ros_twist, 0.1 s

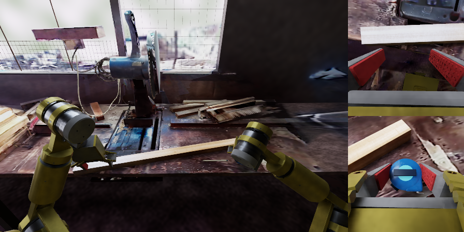R 593 -301 30, 55 -23 -80, -39 -92 0, 57. L 502 293 64, 37 7 -93, 18 -98 0, 83. Base. Camera 53 1 568, 85 0 -52, 0 -100 0

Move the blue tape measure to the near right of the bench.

right_twist: {linear: {x: -0.022, y: 0.012, z: -0.064}, angular: {x: 0.03, y: 0.08, z: -0.01}}
right_gripper: {position: 0.047}
left_twist: {linear: {x: 0.000, y: 0.000, z: 0.000}, angular: {x: 0.00, y: 0.00, z: 0.00}}
left_gripper: {position: 0.083}
cmd_vel: {linear: {x: 0.000, y: 0.000}, angular: {z: 0.00}}
